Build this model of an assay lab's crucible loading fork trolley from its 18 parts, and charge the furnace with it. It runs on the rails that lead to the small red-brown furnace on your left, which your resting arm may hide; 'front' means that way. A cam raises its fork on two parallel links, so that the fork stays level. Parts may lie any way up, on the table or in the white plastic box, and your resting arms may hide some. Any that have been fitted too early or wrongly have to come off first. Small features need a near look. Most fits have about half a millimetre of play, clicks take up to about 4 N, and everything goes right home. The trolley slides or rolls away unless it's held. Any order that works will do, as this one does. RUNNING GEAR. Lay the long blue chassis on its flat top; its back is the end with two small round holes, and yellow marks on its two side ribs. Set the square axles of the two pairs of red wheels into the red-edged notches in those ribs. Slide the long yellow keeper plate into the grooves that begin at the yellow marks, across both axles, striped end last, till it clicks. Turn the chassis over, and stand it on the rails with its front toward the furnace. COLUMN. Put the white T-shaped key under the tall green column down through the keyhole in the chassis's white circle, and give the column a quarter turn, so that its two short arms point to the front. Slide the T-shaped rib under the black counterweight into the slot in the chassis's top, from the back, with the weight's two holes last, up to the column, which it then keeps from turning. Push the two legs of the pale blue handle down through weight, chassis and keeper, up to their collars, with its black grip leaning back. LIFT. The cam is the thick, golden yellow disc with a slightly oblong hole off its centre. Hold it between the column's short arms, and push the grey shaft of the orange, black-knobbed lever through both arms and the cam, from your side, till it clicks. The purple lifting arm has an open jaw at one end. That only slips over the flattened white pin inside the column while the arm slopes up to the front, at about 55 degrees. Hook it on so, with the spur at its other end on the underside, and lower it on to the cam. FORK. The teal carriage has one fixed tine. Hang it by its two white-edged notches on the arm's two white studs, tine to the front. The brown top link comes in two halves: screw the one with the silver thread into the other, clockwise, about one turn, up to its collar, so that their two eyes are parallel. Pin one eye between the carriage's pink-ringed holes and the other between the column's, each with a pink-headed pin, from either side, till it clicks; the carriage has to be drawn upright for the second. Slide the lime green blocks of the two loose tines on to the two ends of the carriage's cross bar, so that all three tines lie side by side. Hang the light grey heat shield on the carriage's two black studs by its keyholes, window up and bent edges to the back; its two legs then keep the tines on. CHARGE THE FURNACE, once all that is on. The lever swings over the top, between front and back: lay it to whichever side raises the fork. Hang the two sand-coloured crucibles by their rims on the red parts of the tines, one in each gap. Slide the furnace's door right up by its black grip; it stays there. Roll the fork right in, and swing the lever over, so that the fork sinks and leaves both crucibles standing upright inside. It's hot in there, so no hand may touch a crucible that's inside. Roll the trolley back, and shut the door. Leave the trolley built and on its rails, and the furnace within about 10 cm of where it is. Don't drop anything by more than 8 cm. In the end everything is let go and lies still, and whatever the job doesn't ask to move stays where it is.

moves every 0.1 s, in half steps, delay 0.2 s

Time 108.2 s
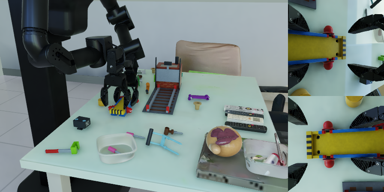C522 R468628531494600504595507469083e412558484 L474638557483571432403500524068e459541664

R518464512529516512500
R519466514529516512500
R518466517529518512500
R518466517529518512500
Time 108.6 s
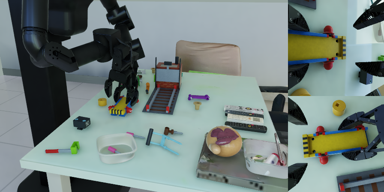C522 R470622534486596524590522462083e413557483 L474638557483571432403500524068e459541664

R516466517529516514500e516494485
R515466516529516514500e518492480
R525466507526516511500
R522468511526518511500
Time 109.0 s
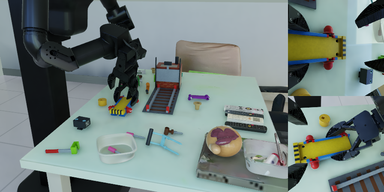C522 R473614540479585549581543459083e414557483 L474638557483571432403500524068e459541664

R515468516529518512500
R513468516529516514500e504498494
R515470516529516514500e508494488
R522470506525518514500
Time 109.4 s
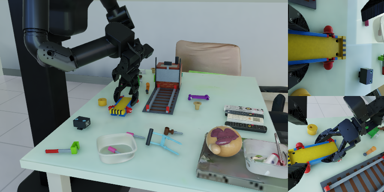C522 R476608543479573565572557461083e415557483 L474638557483571432403500524068e459541664

R519470510528518515500
R515468516529516514500
R512470514529518514500e499500503
R515468516529518514500e499500498
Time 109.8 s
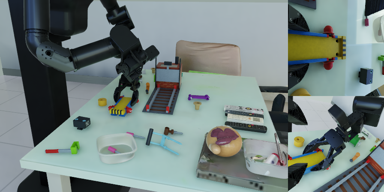C522 R479600547481553583560573467083e416557484 L474638557483571432403500524068e459541664

R516476507523516514500
R513476512522514513500
R509478511522512511500
R507482508518510508500e496500495
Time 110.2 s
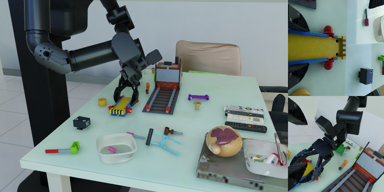C522 R482594550486534593549584477083e416558485 L474638557483571432403500524068e459541664

R507486506514508507500e497496488
R508492499509508507500
R506494500506506504500
hold
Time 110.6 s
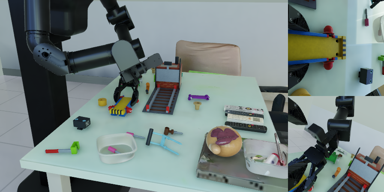C522 R483590552490523597544588483083e416558486 L474638557483571432403500524068e459541664

hold
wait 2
L502472499
L502442499
L509436496491504482490
